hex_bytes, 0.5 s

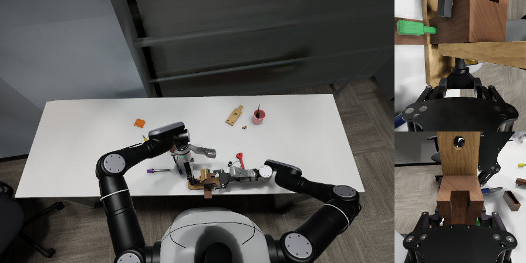R 49 1072 248, -97 25 -5, -5 0 100, 48. L -48 1077 249, 19 82 -54, 5 -55 -83, 37. Camera 1159, -2 90 43, 100 2 0

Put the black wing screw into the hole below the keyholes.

800800800800800800ED382F80C8098A780781CFFF
